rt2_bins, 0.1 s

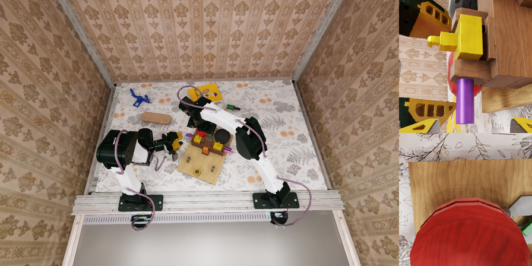R 352 17 78, 21 -8 -97, -38 -92 0, 83. L 285 128 80, 33 -93 -19, -28 10 -96, 39. Camera -169 16 958, 49 2 -87, -1 -100 -3

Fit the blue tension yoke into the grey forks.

0 128 128 128 128 128 128 25 128 128 128 128 128 128 145
